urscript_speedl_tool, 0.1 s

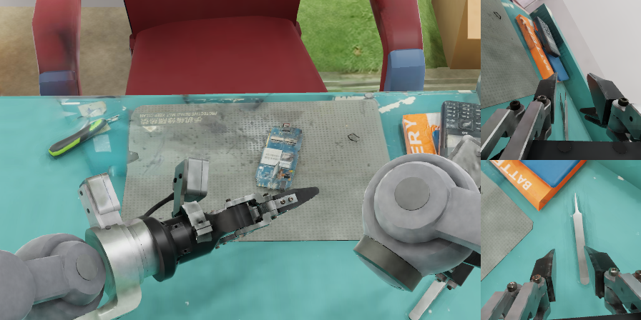R 213 782 592, 22 85 48, 78 14 -61, 32. L 73 741 655, 87 10 49, 35 -82 -46, 32. Camera 844, 0 72 69, 100 0 0

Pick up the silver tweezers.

speedl(in_tool([0.062, 0.026, 0.101, -0.04, 0.07, 0.06]), a=5) # right
rq_move(161) # right
speedl(in_tool([0.000, 0.000, 0.000, 0.00, 0.00, 0.00]), a=5) # left
rq_move(165) # left
